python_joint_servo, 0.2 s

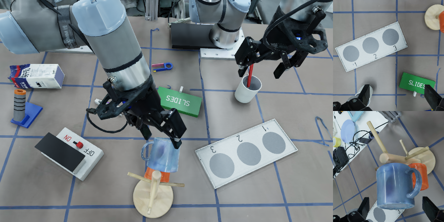R joints 106 -66 80 -133 -75 53, 685 33 296, 36 39 -85, -44 -73 -52, 88. L joints -87 -93 -84 -90 90 3, 533 269 369, 3 0 -100, 0 -100 0, 88. Camera 881 -1 772, -51 8 -86, 2 100 8
right.servo_j([1.852, -1.145, 1.389, -2.329, -1.306, 0.922])
right.gripper.move(0.088)
left.servo_j([-1.512, -1.622, -1.465, -1.572, 1.566, 0.058])
left.gripper.move(0.088)

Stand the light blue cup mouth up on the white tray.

right.servo_j([1.855, -1.134, 1.389, -2.339, -1.309, 0.924])
